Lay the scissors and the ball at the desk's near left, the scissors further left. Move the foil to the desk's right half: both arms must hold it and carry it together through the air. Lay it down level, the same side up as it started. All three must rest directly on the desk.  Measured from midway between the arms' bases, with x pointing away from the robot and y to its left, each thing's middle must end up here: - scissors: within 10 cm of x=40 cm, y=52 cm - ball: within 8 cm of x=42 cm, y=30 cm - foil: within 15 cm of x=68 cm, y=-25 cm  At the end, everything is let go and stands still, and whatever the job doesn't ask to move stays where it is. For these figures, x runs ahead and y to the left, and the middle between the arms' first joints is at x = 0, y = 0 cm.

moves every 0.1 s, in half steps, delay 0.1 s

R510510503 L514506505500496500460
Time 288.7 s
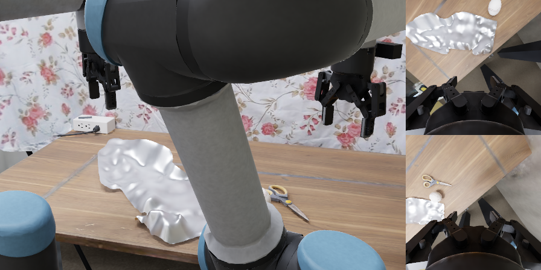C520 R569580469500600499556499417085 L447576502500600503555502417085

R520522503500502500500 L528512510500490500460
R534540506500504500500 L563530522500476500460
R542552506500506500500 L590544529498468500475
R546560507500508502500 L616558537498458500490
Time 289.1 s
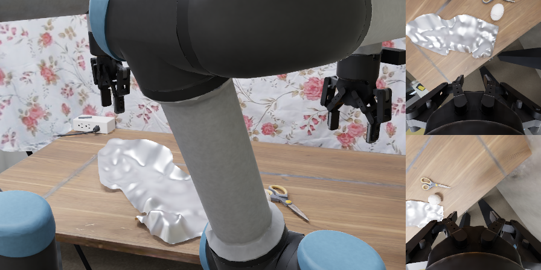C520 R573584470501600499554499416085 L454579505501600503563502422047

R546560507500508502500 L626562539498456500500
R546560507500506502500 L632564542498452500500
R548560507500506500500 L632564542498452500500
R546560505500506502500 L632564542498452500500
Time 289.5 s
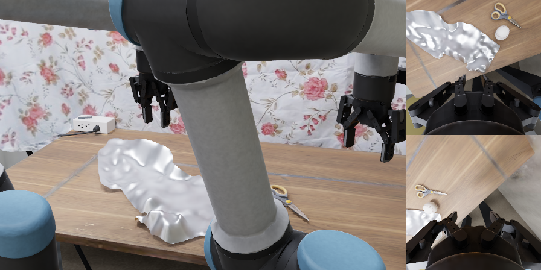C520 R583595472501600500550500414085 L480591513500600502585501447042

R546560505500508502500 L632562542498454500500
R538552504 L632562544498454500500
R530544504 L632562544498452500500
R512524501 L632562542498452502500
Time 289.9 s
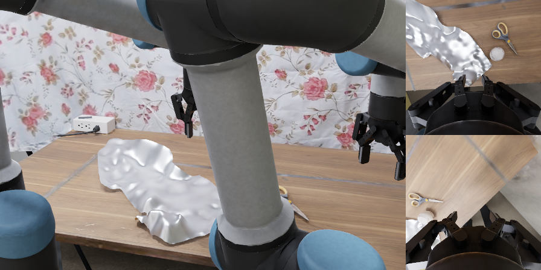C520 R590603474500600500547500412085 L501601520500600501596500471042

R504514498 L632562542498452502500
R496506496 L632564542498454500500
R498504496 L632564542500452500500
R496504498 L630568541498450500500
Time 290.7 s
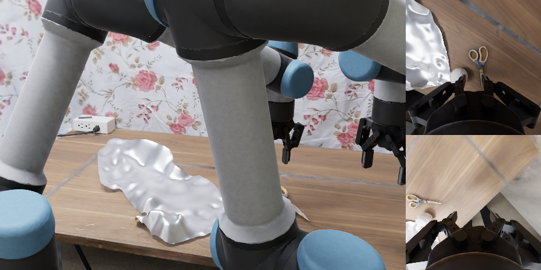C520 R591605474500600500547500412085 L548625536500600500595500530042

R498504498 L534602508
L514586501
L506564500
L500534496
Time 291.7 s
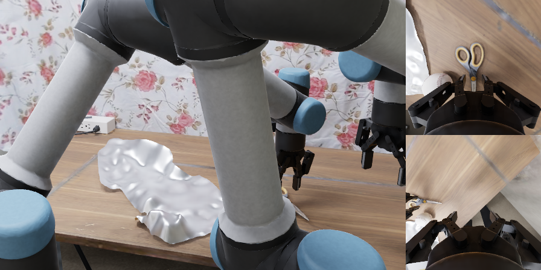C520 R591606473500600500547500412085 L554643538500600500594500534042

L498504498
hold
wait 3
L498512498
L498522496
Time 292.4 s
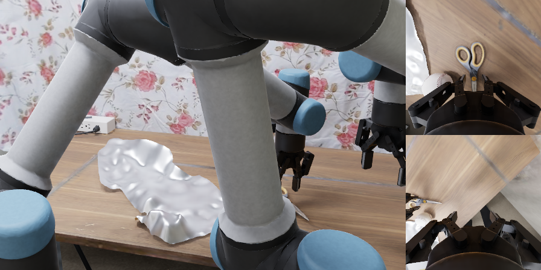C520 R591606473500600500547500412085 L554643538499600500594501534042

L498530496
L500530498
L500524500
L500518500
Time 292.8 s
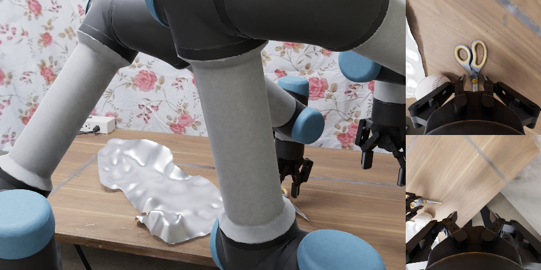C520 R591606473500600500547500412085 L554648537499600500594501534042

L500512500
L500510500
L502506500500500498460
L502502500500500498460
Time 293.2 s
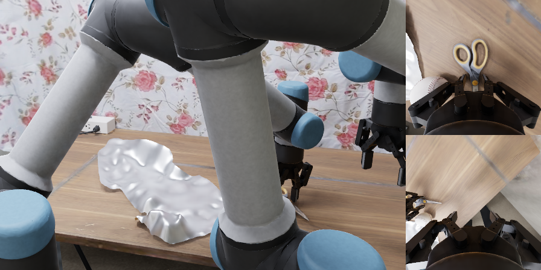C520 R591606473500600500547500412085 L554651537499600500594501534041

L502498500500500500460
L500496502500500500475
L500496502500500500475
L502496502500500498475
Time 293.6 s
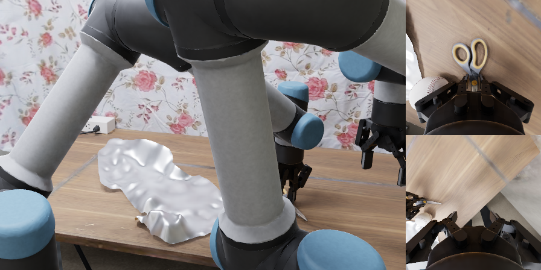C520 R591606473500600500547500412085 L554651537499600500594501534025

L502486502
L502476502
L502452502
L502434504
L504436504
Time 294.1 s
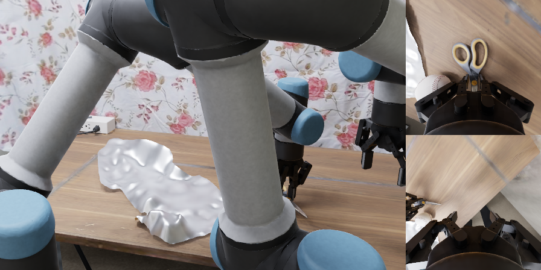C520 R591606473500600500547500412085 L553645536499600499594501534025

L504452504
L504472504
L504480504
L504486504
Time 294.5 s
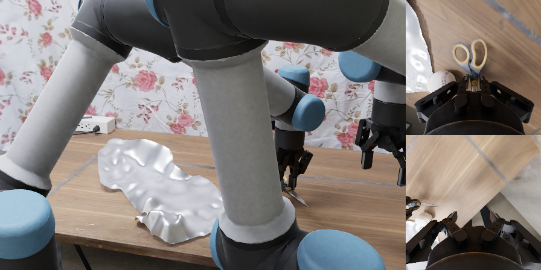C520 R591606473500600500547500412085 L553641536499600499594501534025

L504488504
L504492504
L502496504
L502496502
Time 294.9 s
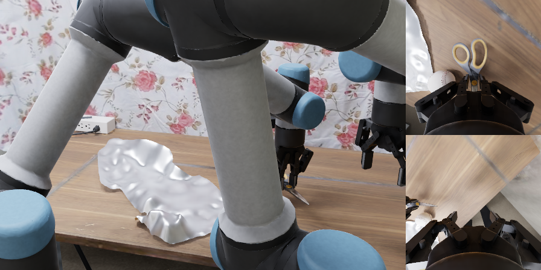C520 R591606473500600500547500412085 L554640537500600500594500534025

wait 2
L496482502
L494466502
R487504509 L478426503
R477506519 L464398502
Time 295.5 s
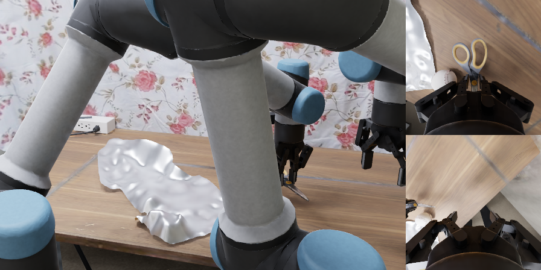C520 R591606474500600500547500412085 L553636537500600500594500534025

R447516547 L416410503500498500490
R426524568 L380444503500494500490
R403530589 L350480503500492500490
R394532594 L346492501500492500490
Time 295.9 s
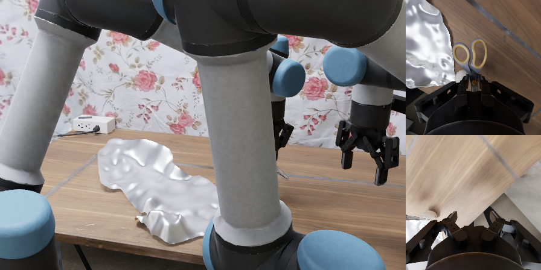C520 R578610484499600499547500412085 L533622537500600499593501537025

R390532600 L344504501500492500490
R390532600 L344506501500492500490
R392532600 L344506501500492498490
R390532600 L344504501500492500490
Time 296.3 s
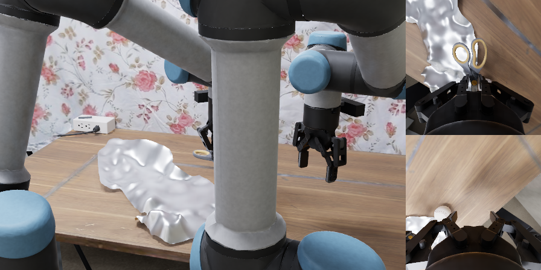C520 R558617502500600499547500412085 L505622537500600499591501541025

R394536596 L342506501500492500490
R401538591 L344506501500492500490
R417550577 L342506499500492500490
R430556566 L344504499500492500490
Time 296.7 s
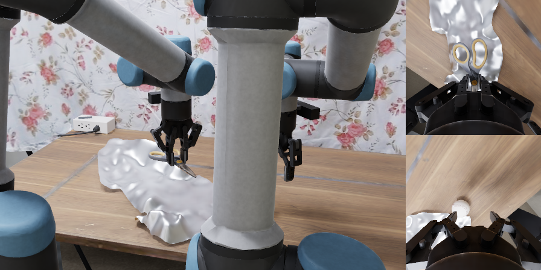C520 R542623516500600499547499412085 L480623537500600499589500545025

R453552543 L342506499500492500490
R468538530 L342506499502492500490
R487518515 L342508499500492500490
R493504510 L344506499500492500490
